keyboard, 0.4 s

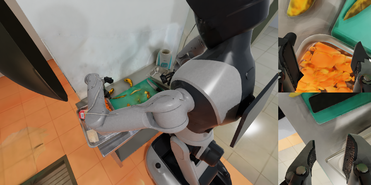R 256 748 657, -17 98 -11, -21 7 98, 35. L -258 790 593, 6 96 27, 88 8 -46, 61. Camera 859, 0 78 62, 100 0 0

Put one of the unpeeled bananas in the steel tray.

R> a39 f17 s42 i3 q9 l2 L> d7 f1 w32 e2 j1
